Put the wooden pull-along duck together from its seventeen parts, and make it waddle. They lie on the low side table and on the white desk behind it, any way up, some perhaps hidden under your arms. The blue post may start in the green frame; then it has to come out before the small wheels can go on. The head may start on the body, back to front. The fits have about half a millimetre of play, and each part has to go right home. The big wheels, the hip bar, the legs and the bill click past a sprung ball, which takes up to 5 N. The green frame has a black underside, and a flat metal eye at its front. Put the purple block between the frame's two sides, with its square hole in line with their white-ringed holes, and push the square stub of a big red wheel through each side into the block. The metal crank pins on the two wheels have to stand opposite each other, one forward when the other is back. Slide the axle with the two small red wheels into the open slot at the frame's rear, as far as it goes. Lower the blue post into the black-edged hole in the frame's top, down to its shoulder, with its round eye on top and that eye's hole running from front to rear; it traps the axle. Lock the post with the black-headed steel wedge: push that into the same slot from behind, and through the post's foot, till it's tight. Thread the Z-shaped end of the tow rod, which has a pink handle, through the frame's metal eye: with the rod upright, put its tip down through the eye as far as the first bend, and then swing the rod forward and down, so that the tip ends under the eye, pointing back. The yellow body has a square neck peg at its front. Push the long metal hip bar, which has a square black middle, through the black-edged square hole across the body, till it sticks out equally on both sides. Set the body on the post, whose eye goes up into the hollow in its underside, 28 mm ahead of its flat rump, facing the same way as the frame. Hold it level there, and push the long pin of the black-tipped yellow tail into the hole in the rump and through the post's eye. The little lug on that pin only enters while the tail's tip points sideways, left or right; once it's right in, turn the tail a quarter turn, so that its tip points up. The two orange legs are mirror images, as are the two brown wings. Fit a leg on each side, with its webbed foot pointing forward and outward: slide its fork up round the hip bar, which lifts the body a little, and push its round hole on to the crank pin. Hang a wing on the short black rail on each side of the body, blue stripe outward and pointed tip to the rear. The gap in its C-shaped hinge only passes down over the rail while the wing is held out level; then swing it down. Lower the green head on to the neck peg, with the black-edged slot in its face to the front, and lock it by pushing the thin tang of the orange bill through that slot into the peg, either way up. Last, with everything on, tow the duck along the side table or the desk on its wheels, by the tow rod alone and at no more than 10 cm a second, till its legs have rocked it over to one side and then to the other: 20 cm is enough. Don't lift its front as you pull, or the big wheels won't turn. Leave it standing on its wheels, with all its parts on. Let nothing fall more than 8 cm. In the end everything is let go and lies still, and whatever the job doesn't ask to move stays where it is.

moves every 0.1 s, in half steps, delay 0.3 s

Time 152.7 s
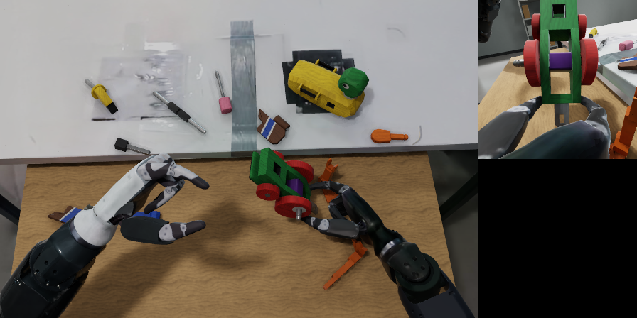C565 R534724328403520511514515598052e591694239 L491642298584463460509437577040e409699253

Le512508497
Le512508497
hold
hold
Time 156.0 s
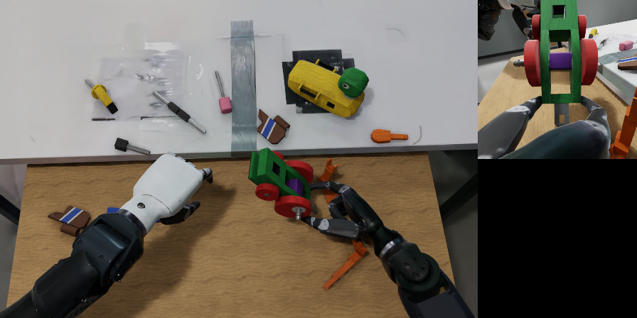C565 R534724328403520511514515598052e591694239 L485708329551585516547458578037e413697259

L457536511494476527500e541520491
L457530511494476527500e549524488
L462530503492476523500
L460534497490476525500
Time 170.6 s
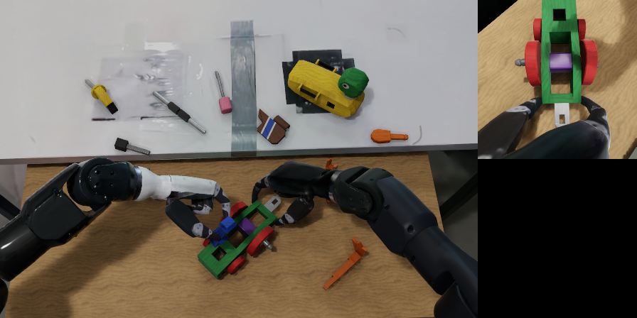C565 R516733328463586464431501572052e581675273 L495706309568526431564525573011e409677278

R501510510494502506490 L500524498
R498508506 L500526498
R498506502 L502524496500498502493
R500506500 L502520494
R502504500 L500520494
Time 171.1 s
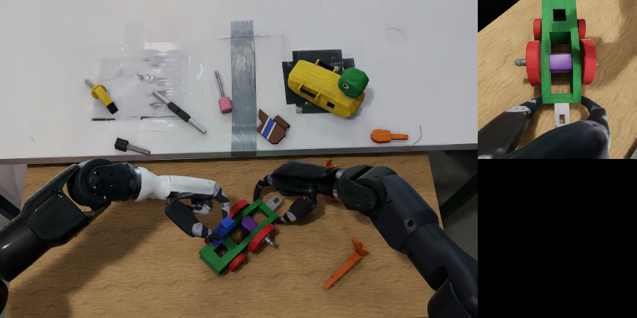C565 R517734329459583461431500573052e579675274 L495708310568527431564524573011e409678278

R504504500 L500522494
R506504500 L502520496e500500500
R506504500 L502514496e500496502
R504502500 L500508496
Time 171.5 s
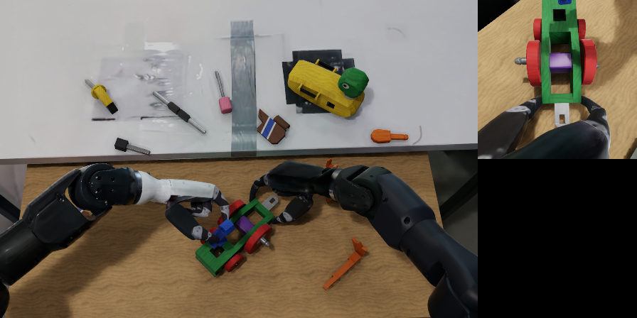C565 R515734329459582461431500572052e579673276 L494711309568527432564524573011e409679277

hold
hold
hold
hold
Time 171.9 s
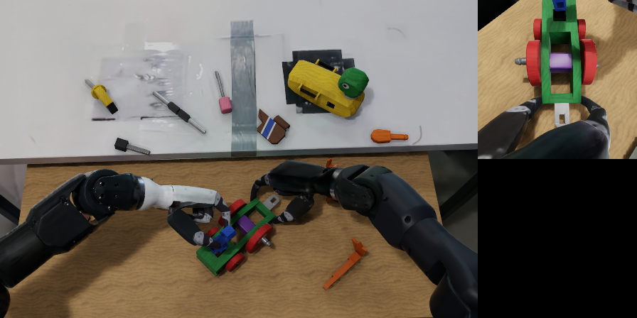C565 R516734329459583461431500572052e579673276 L495714308567527431564525573011e409679277

L500500502500498494494
L498500502499498488494
L496504500497496488494
L496512496495496488494
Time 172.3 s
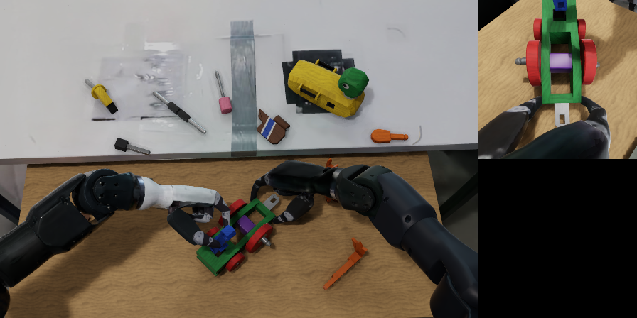C565 R516734329459583461431500572052e579672276 L495713308568527431564524573011e409679277

L498512496497496488494
L498512498497496488494
L498510496497496488494
L498510496495496488494
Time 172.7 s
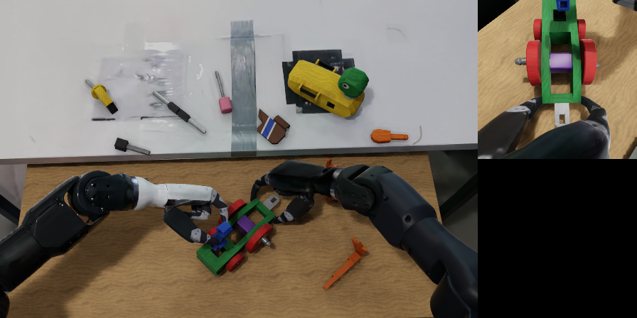C565 R516734329459583461431500572052e579672277 L494713309571521433564519574011e409681275

L498510494495496488494
L500512494497498488494
L502510494497500492494
L502506494
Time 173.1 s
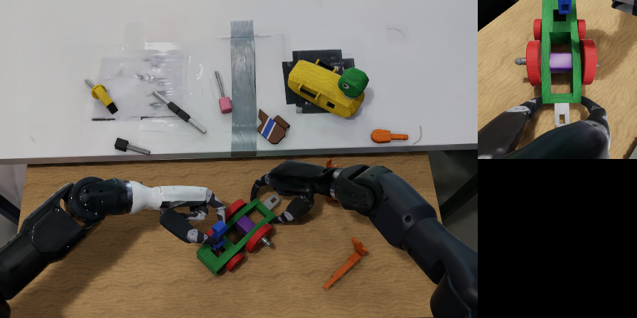C565 R516734329459583461431500572052e579672277 L493714310574515435564514576011e409684273

L504502494
L502502494
L502504494
L502502496
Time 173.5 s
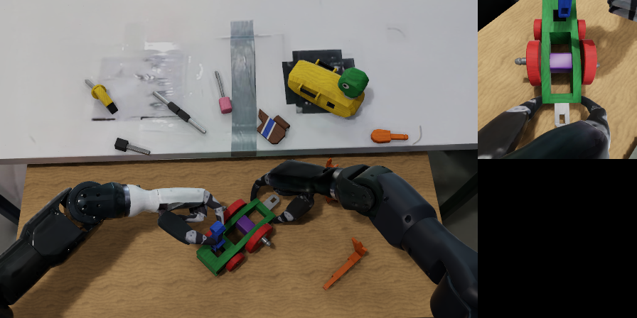C565 R516734329459583461431500572052e579672277 L493715310575512435564512576011e409685271

hold
hold
hold
hold
L502504498
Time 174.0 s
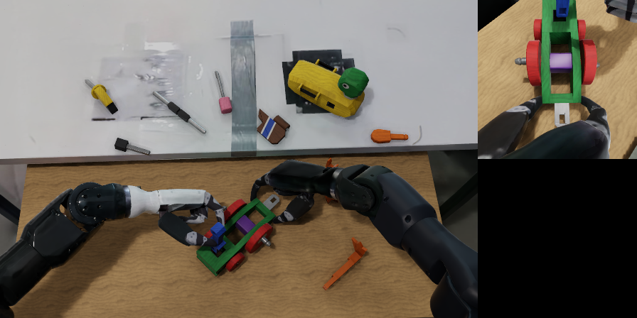C565 R516734329459583461431500572052e579672277 L493715309575511435564513576011e409686271

L502508496
L502508496
L500506498
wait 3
L500506500
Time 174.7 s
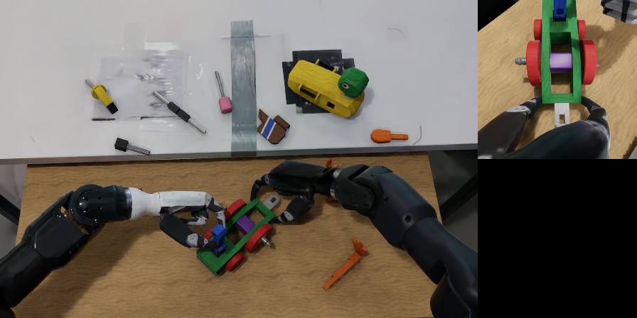C565 R516734329459583461431500572052e579672277 L493716308575510435564513576011e410686271

L500512500
L500516500
L500516498
L500518496
L498522498
L498524498
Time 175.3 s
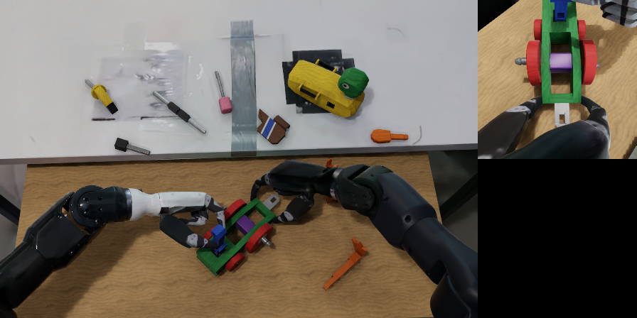C565 R516734329459583461431500572052e579672277 L493717309575510435564512576011e410687270

L498522498e513518489
L498520498e513518489
L500520498
L498520498
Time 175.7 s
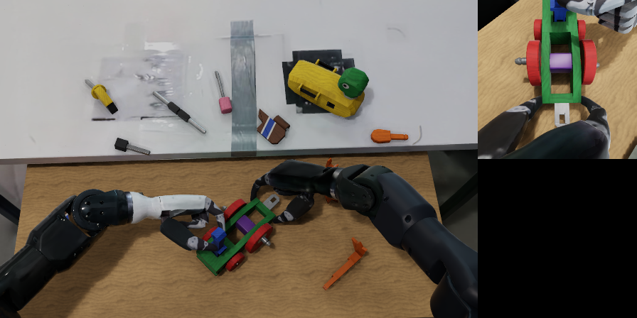C565 R516734329459583461431500572052e579672277 L493720308575510435564512576011e412688270

L500518498
L500512498
L500506498
L498504498
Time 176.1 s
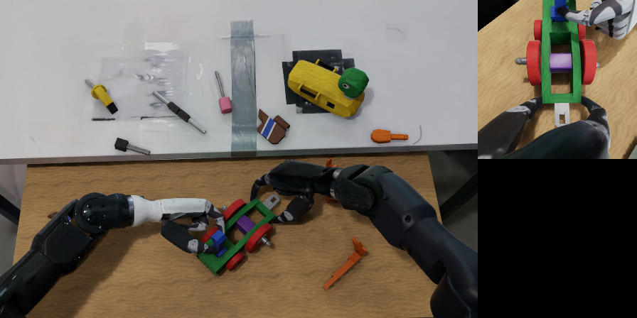C565 R516734329459583461431500572052e579672277 L493724308575510435564512576011e414690269

L498504500
L498504500
L498504498
L498504498
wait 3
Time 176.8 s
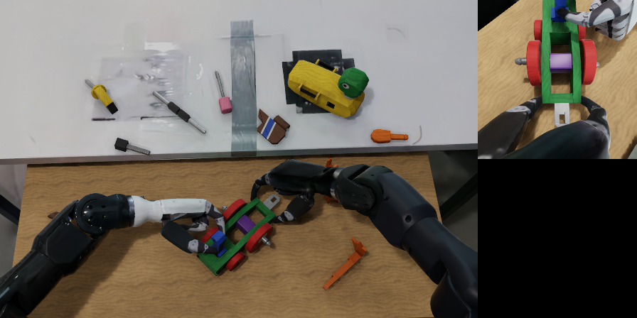C565 R516734329459583461431500572052e579672277 L493724308575510435564512576011e414691269

L500502500500500500517
L500502500500500500517
L500504500500500500511
hold
L502494502
L502494502
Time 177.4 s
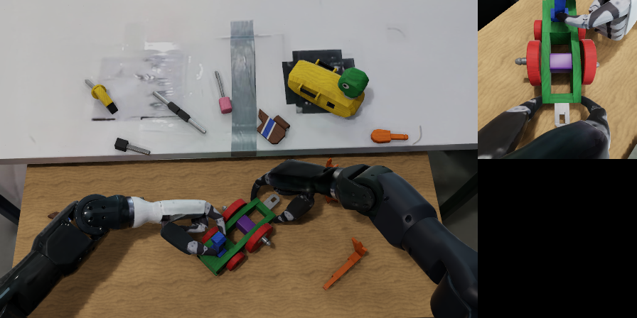C565 R516734329459583461431500572052e579672277 L493725308575511435564512576017e414691268

L497486508
L491478513
L487478515
L489482515
L491484513
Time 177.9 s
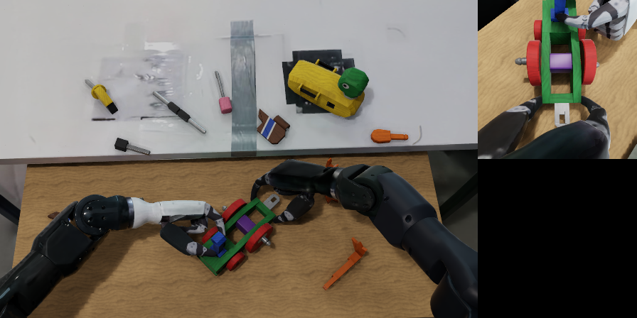C565 R516734329459583461431500572052e579672277 L493725308575510435564513576017e414691268

L491484511
L491484513e500502498
L489484515e502502498
L493486513
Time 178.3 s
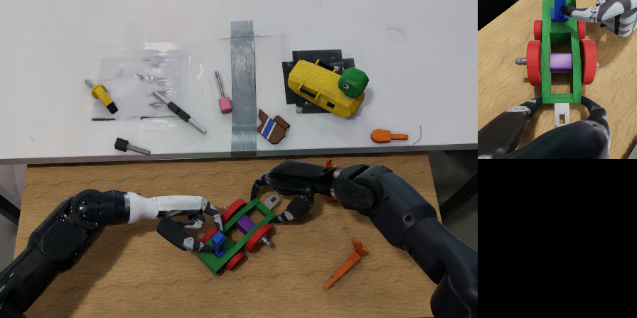C565 R516734329459583461431500572052e579672277 L491722309575510434565512575017e413690269

L498494504
hold
R500500500504500498490
R502498500506500494490
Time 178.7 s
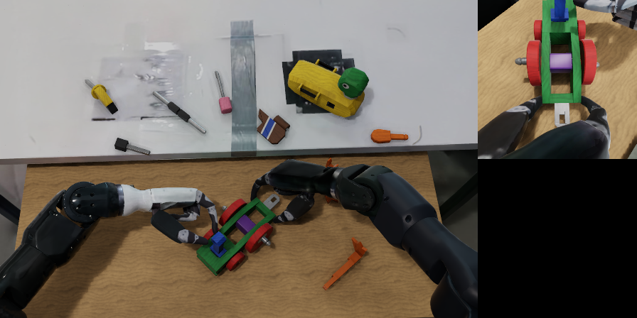C565 R516734329459583461431500572052e579672277 L489719312575510435564511576017e413689270

R502496500507500491490
R502494500509500491490
R502496500506500496490
hold
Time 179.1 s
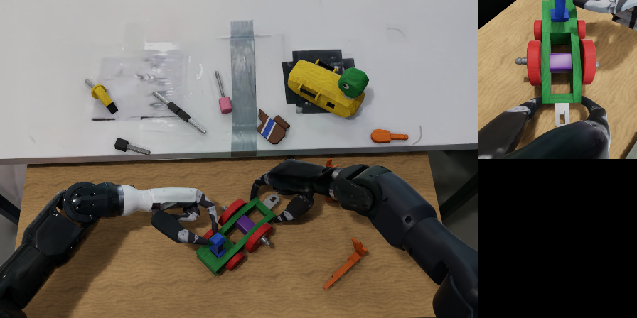C565 R516734329461584463431500572052e580672276 L489719312575510435564512576017e413689270

hold
hold
hold
hold
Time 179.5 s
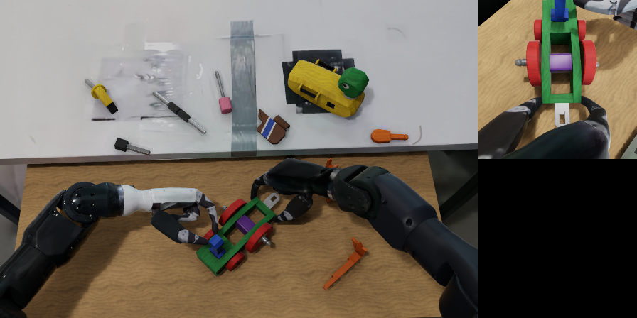C565 R516733329463586465431499572052e582671276 L489719312575510435564512576017e413689270

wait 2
L480496522511496509506
L459494543519494517506
L456490548519492515505
L452488552521492514507
L448490554521490518507
L452490550519492517505
L452488550519492517507
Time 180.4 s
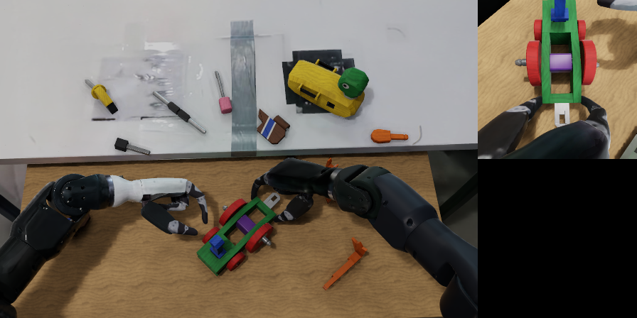C565 R516733329463586466431499572052e582671276 L484719317576523439561510579021e410686271

L448490554519490519507e485480507
L454490548517490517505e486482505
L454488550515488515507
L448492552515488519507
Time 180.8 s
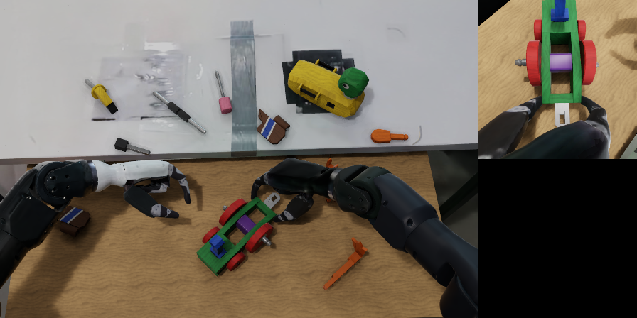C565 R516733329463586466431499572052e582671276 L475719326575539446556507583026e406681273

L450490552515488519505
L448488554515488519507
L446488556515486519506
L448488552513486517505
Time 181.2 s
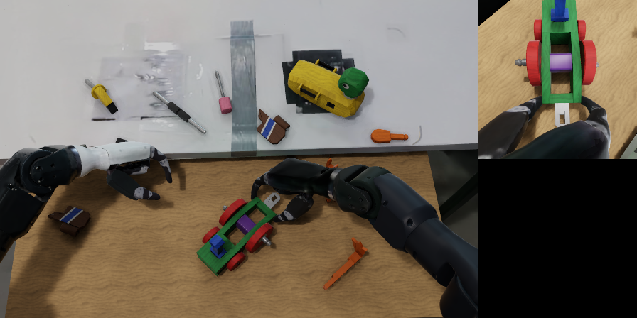C565 R516733329463586466431499572052e582671276 L466717335573553456549504587031e403678274

L448488552514486519500
L448490554512486519500
L452488552511486517500
L469490535509492511500
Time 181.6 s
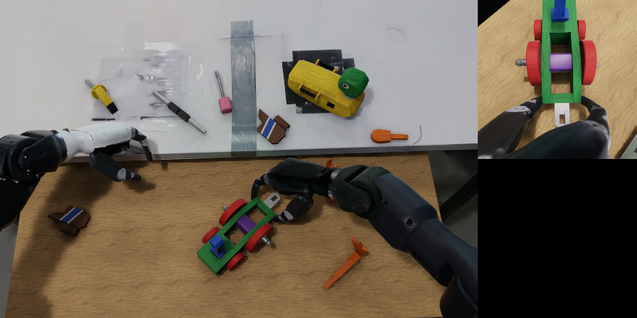C565 R516733329463586466431499572052e582671276 L456716344568565467541502591033e401673276

L474490526507494510500
L474494526505492510500
L474492528505492508500
L478492526504494506500
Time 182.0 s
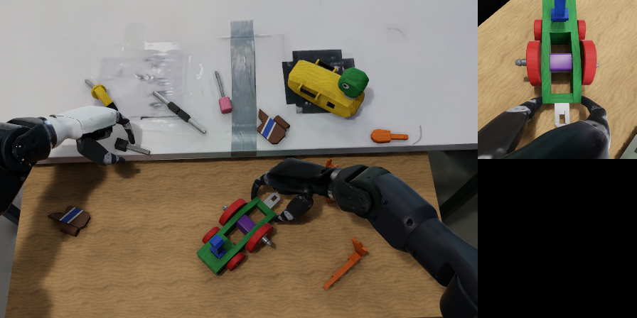C565 R516733329463586466431499572052e582671276 L449715352563574476535501594034e401670278

L482494521504494506500
L485496517504496506500
L487496515504496506500
L487496515504496504500
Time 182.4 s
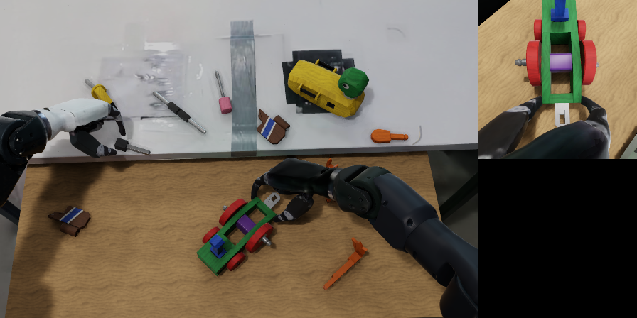C565 R516733329463586466431499572052e582671276 L445715356560577480530501595034e401668279

L487494515504496504500
L489496513
L493496509
L496496506
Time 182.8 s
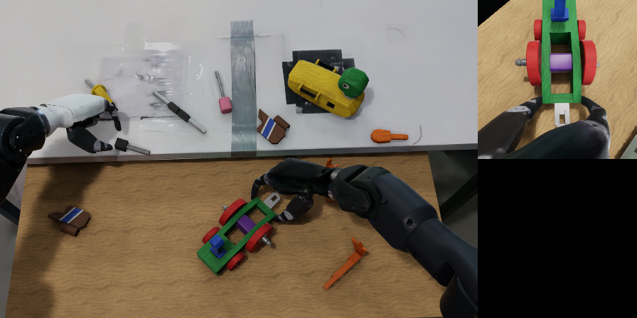C565 R516733329463586466431499572052e582671276 L443714358559579483528500596034e401667280

L498498504
hold
hold
hold
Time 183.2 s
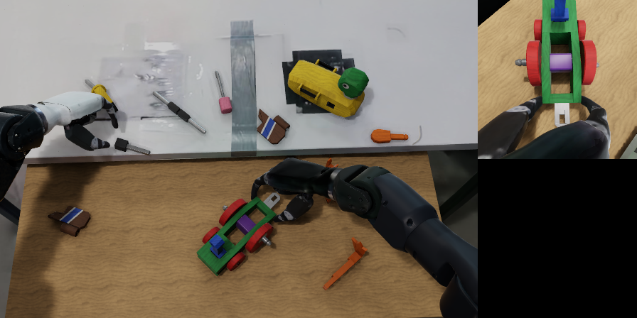C565 R516733329463586466431499572052e582671276 L441714359558580484527499596034e401667280

hold
L506512498
L510524495
L512530493
L511526491
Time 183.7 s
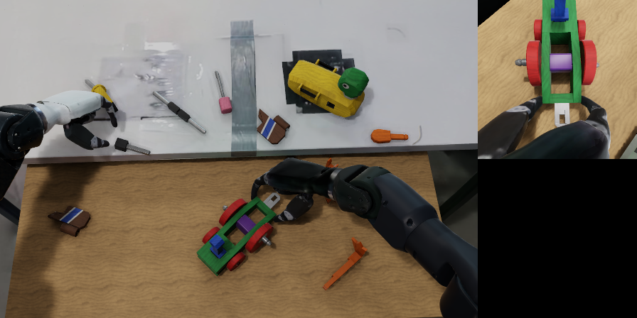C565 R516733329463586466431499572052e582671276 L441714360558580485526499596034e402667280

L509522491
L510520493
L510522493
L510522493
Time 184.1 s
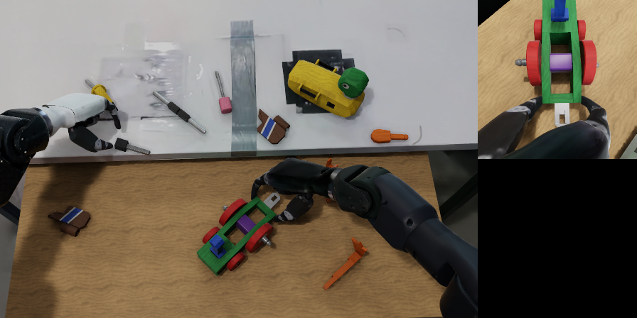C565 R516733329463586466431499572052e582671276 L442717360558580486526498596034e403668280

L510522493
L512520493
L510516493496500500500
L506512494
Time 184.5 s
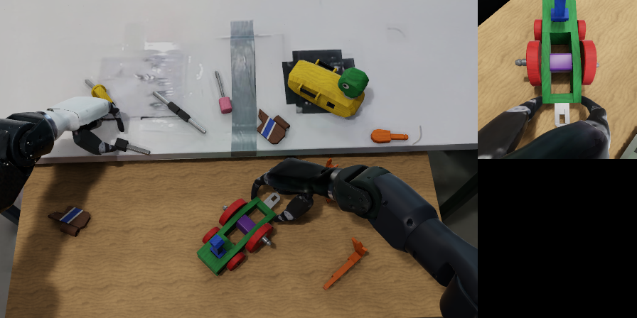C565 R516733329463586466431499572052e582671276 L443719359558580486526498597034e404670280

L502506496
L502504496500500500464
L502504496500500500464
L500506496498500500486
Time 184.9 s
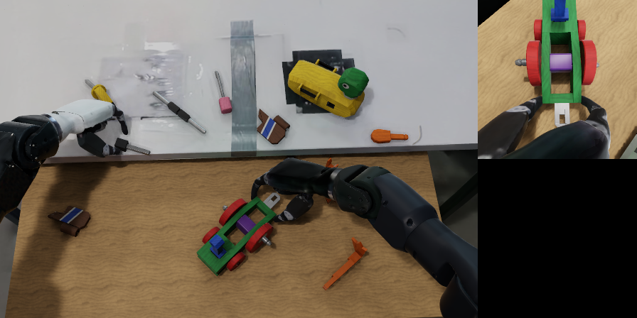C565 R516733329463586466431499572052e582671276 L445721359558580486526498596034e404670280

L498506496498500500487
L502504498500500500487
L502502498500500500487
L500504498
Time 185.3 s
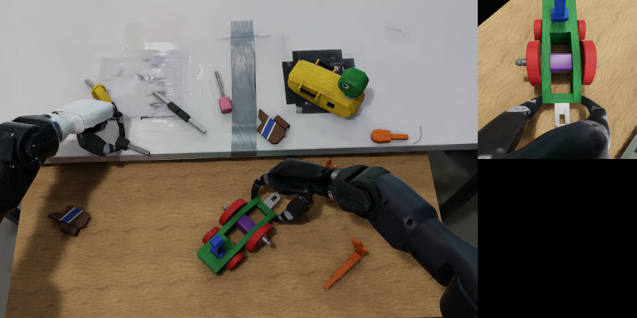C565 R516733329463586466431499572052e582671276 L445721359558580486526498596017e404670280

L500504498
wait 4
L498480498
L498458500
L493450490497498490490
L485450483497492482490
L476454476494490476490
L471468466490490475490
L471470466490488473490
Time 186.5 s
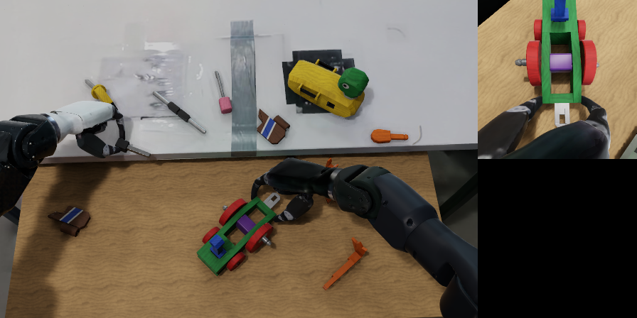C565 R516733329463586466431499572052e582671276 L445717356560578483526501597017e402670279

L473468466490488473490
L480478479495492484490
L486488495
L496488502
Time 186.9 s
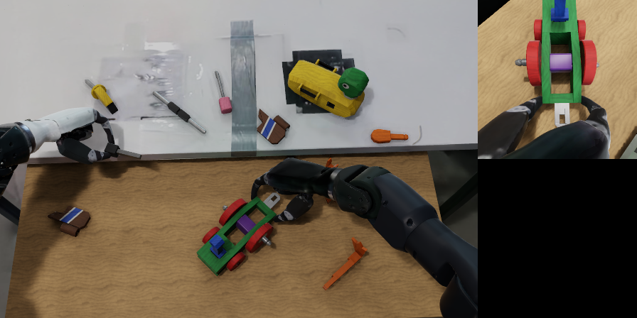C565 R516733329463586466431499572052e582671276 L442711350574565483520504598017e395671273

L500486506
L500486506
L498486506
L498488506
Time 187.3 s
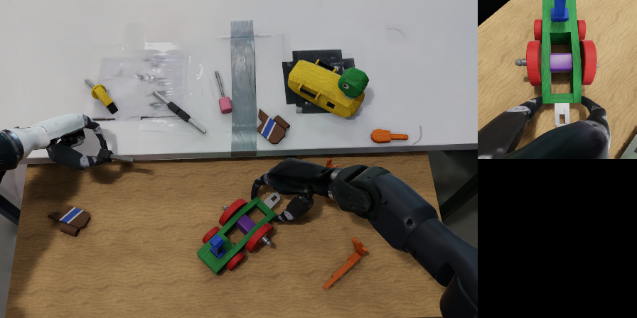C565 R516733329463586466431499572052e582671276 L440711347577562483518505598017e393671270

L498492504
L500496502
L500496502
hold
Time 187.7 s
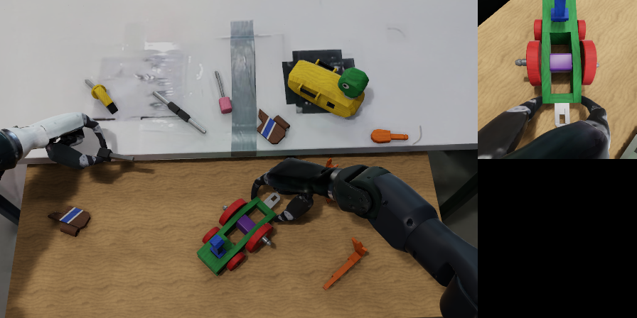C565 R516733329463586466431499572052e582671276 L440710348578561484517505598017e392672269

R498484500 L510516479502490504490
R498468500 L521534456501480508490
R500464500500502500490 L526546442499482508490
R498468504500510502490 L527556434496482506490
R496476506502516504490 L531556435498480506490
R496484500500516504490 L533550437498482506490
R496488498500520504490 L557558427493474492490e672666411
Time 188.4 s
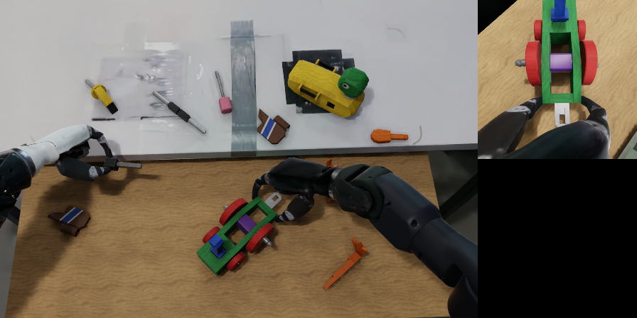C565 R517730329464587466433501574052e584670275 L443713342577564495504503600017e393678263

R496492500500524502490 L566566421493474490490
R496492500500520502490 L563552433495480490490
R494492498500518504490 L550542442498482496490e609556431
R492490501502516504490 L536536449498482498490
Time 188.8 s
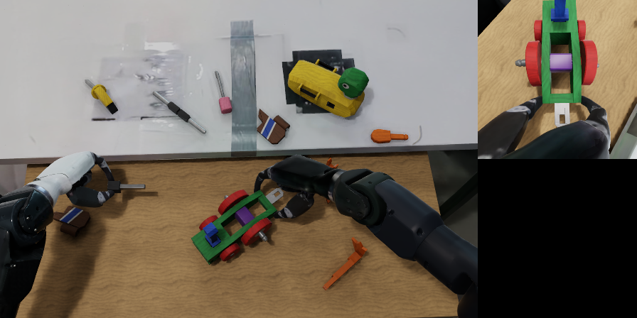C565 R517728330460587472443500582052e587671273 L445721333569572507489501599017e411700251

R494492498502514504490 L538534453498486496490
R494494498500512502490 L531530460498488500490e574522450
R494494500500508502490 L520522470498490500490e569516463
R494492504502516502490 L519512481
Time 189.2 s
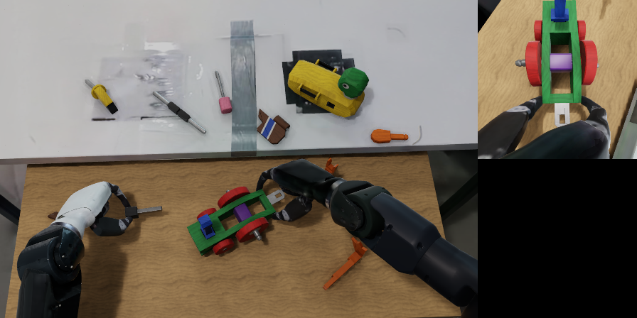C565 R516728330456587478454500589052e589673270 L452728324568572515477501597017e429711239

R492490507502528502490 L513506491
R490490503502532504490 L506504496e538502495
R484492495500532506490 L502504496e546502496
R479506486493526515490e391620408 L508502497
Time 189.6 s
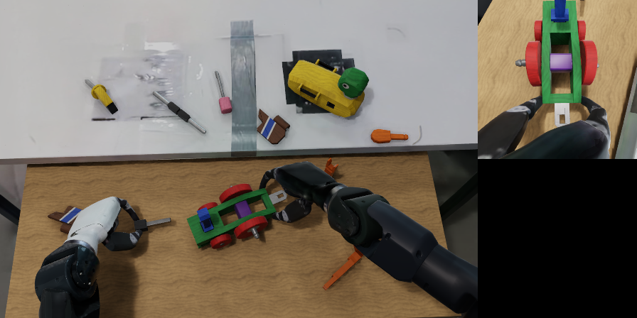C565 R518728331455588483465500594052e587677267 L455731320567572519471502596017e440714233

R484520479491516515490 L508502497
R485522481493504511490 Le540498501
R492508495 Le546498502
R498504502e467518485 L506500500
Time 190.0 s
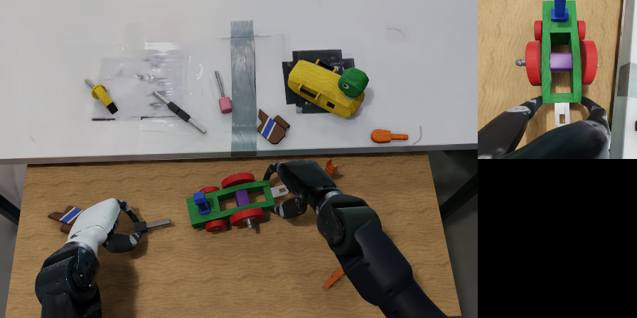C565 R517728332454589493480498598052e575694256 L455732319567572519471502596017e445714233

R494506502e458522481 L504498500
R488508497498502506490 L498500500
R490506495 Le524498502
R494500498 Le522498502
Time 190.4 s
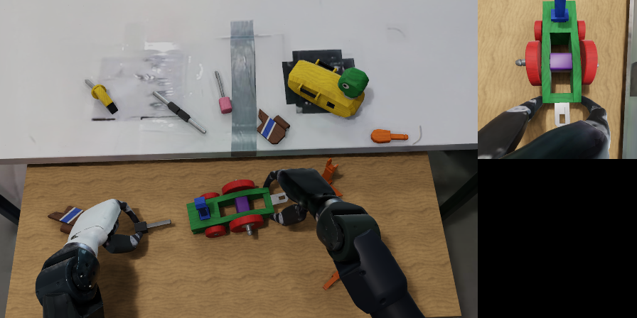C565 R517730331453588493481498598052e570698252 L455732319567572519471503596017e449714233

R496498500
R496498500
R496498498
R496498500
